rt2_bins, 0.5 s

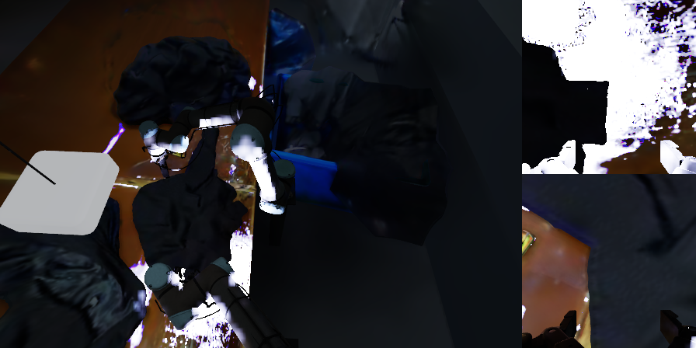R 588 -389 141, 7 2 -100, -41 91 -1, 88. L 404 167 148, 8 0 -100, 13 99 1, 88. Camera 72 310 1261, 3 -53 -85, -100 -5 0

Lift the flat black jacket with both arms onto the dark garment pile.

0 138 131 73 127 129 130 0 130 114 69 128 130 128 0
